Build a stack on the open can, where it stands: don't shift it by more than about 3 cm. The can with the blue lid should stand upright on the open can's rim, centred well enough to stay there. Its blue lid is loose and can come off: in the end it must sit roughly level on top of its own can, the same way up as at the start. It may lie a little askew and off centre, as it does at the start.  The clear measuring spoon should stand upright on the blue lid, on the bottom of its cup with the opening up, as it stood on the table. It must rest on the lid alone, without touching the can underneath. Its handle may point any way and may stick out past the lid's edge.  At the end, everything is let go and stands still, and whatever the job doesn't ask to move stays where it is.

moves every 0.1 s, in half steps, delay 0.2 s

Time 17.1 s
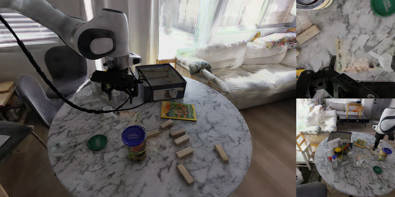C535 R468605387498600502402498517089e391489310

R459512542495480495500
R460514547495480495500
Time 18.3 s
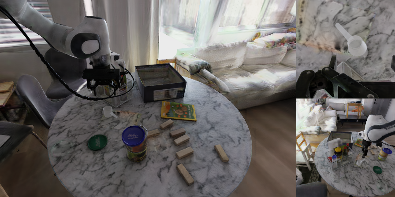C535 R446615410498600502401498487089e391494320

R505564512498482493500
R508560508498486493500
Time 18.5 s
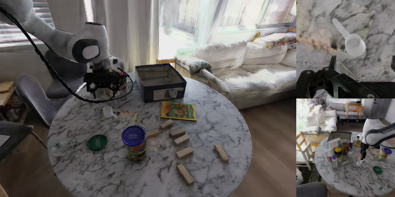C535 R445620412497600501401498483089e392496323

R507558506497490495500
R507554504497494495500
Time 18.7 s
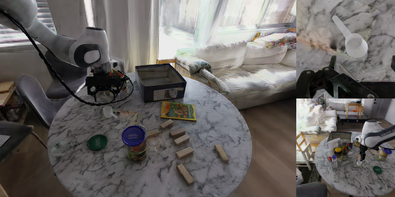C535 R445625412498600501402498480089e394498324

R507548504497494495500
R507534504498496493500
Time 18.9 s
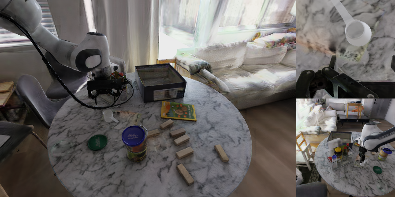C535 R445629412497600501402498479089e395500326

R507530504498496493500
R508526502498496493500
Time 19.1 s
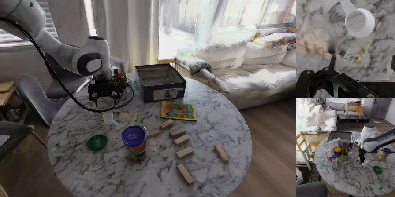C535 R445633412497600501402498478089e396501327

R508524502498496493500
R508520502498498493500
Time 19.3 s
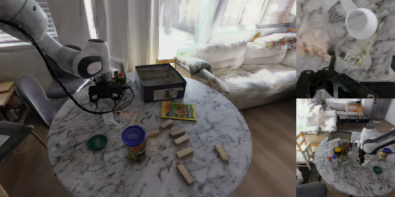C535 R445635412498600501402498478089e396502328

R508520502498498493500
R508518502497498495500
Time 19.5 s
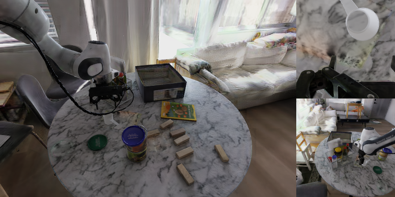C535 R445636412498600501402498478089e397503328

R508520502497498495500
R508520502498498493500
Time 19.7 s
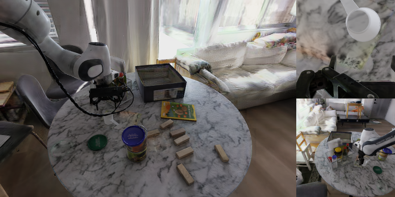C535 R445637412497600501402498478089e397504329

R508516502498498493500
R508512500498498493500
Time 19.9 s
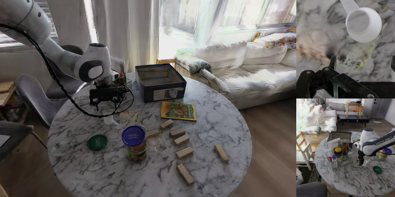C535 R445639413497600501402498478089e398504329

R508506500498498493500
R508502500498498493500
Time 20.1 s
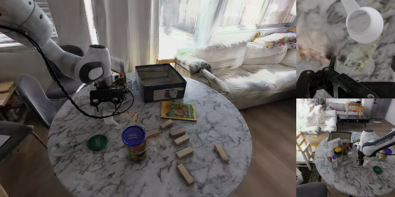C535 R445640413497600501402498478089e398505329

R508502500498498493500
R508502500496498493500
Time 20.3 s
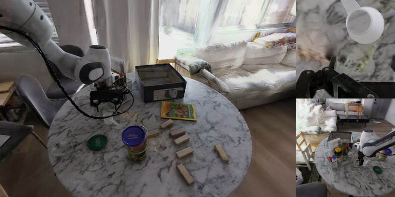C535 R445640413497600501402498478089e398505330

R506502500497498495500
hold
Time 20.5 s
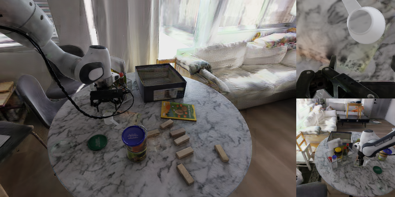C535 R446640413499600501403499477089e398505330

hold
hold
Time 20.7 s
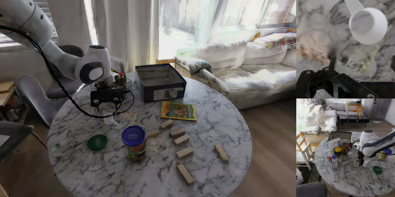C535 R446640413500600500403500476089e398505330

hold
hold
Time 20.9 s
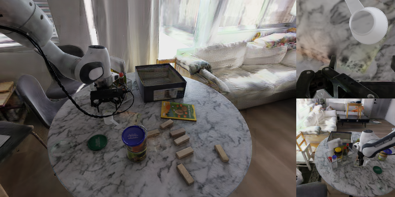C535 R446640413500600500403500476089e397505330

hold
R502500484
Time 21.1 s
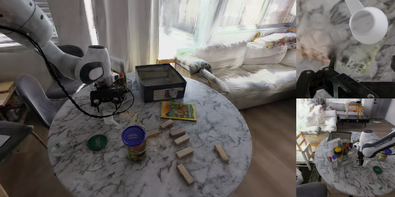C535 R446640413500600500403500477089e397505330

R505500468
R509500455
R505498445
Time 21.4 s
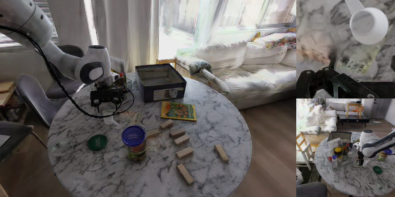C535 R447640412500600500403500477089e398505330

R501494444
R499490446
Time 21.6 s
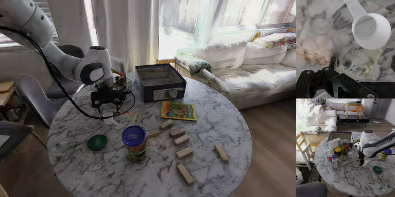C535 R448642410501600500402501478089e398505330

R495486453
R493484459
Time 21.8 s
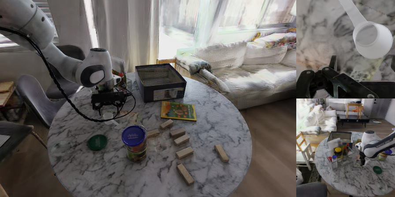C535 R449642407501600500402501479089e398505329

R492484460501494502500
R492484460501494502500
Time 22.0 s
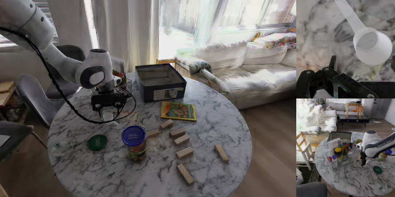C535 R449642406501600500402501479089e398504328

R493486459
R492486460
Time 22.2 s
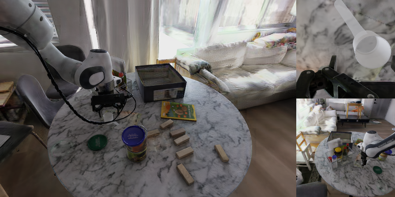C535 R450642404501600499402501479089e398504328

R491486466
R489486472
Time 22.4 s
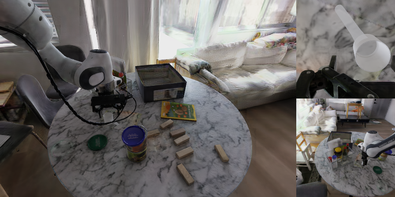C535 R450642403501600499402501479089e398503327

R488486478
R487486480
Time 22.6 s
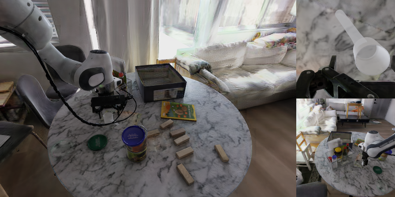C535 R450642402501600499402501479089e398503326

R488488482
R489490488
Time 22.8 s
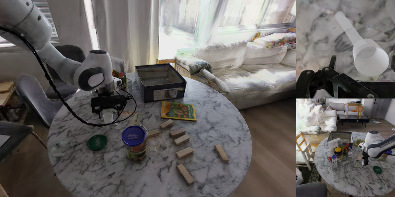C535 R450641401501600499402501478089e398502326

R491494495
R493498502
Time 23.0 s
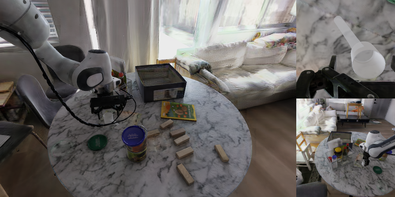C535 R450640399501600499403501477089e398501325

R496502505
R498504506
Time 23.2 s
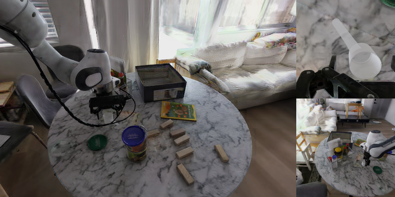C535 R449640399500600500403500476089e397500324

R501504504
R503504503
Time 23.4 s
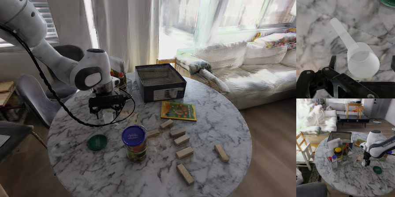C535 R448640399500600500403500476089e397500324

R503504503
R503504503
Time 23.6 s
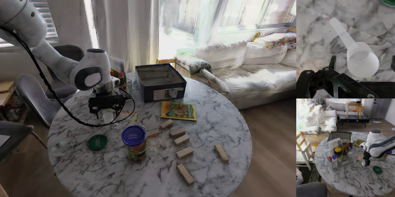C535 R448640399500600500403500477089e397500324

R503504503
R503504503
R503504503
R503504503
R503504503
R503502503
R503500503
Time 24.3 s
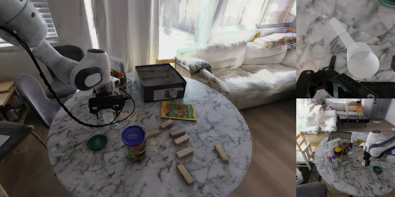C535 R448640399500600500403500477089e397500324

R503500503
R503500503
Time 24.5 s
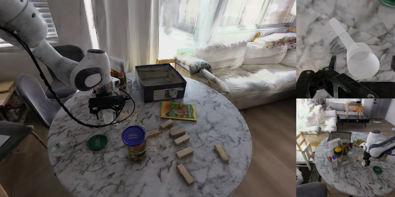C535 R448640399500600500403500477089e398500324

hold
hold
